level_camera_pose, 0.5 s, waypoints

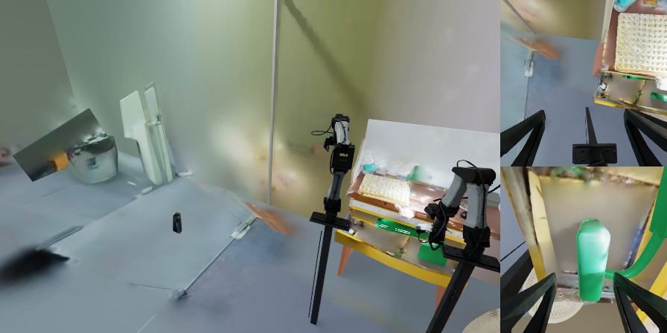R 1025 968 1081, 13 99 8, 59 -14 80, 72. L 522 540 1400, 21 87 44, 90 0 -44, 98. Camera 866, 0 42 91, 100 0 0
R756742520513599508559486580072 L631635600521587544590500456098

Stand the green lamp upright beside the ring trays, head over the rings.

R758752524514599510559484579062
